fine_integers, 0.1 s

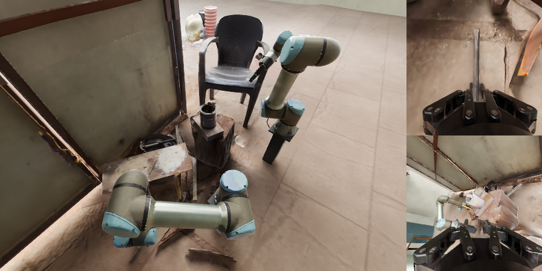R 325 -332 291, 13 86 -50, 43 -50 -75, 48. L 307 750 -350, 5 -21 -98, -98 -21 0, 22. Camera -130 691 919, 44 -50 -75, -75 -66 0
32501,-33202,29098,-20839,-3974,-4031,4837,30736,74991,-35044,23269,-18853,2626,2210

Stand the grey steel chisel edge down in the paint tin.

32505,-33208,29101,-20828,-3954,-4034,4887,30741,74897,-34931,23214,-18789,2597,0
